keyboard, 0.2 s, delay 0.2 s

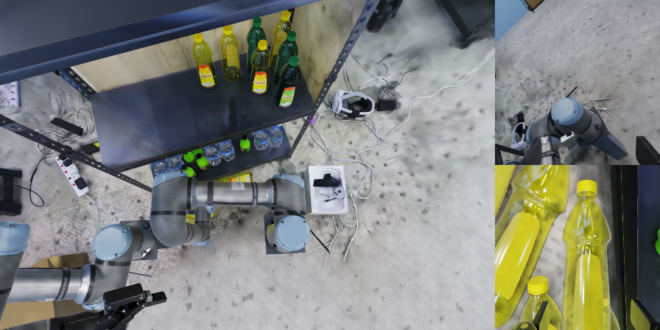R -282 1526 225, 13 93 35, -17 -33 93, 76. L -164 539 -149, 77 64 7, -29 45 -84, 87. Camera 1677, 0 97 26, 100 0 0

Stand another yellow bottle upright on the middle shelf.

R> d5 f15 w5 i1 x1
